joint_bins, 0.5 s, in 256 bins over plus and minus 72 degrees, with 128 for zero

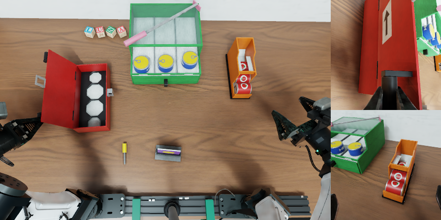R joints -48 60 36 -23 -69 -44, 268 -317 236, 86 42 -28, 44 -90 1, 94. L joints 60 100 62 -67 59 47, 248 407 147, 69 -52 -50, 5 -65 76, 14. Camera 72 39 785, 32 -2 -95, 0 -100 3

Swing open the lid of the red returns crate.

190 141 141 136 191 180 97 128 128 133 128 129 129 67
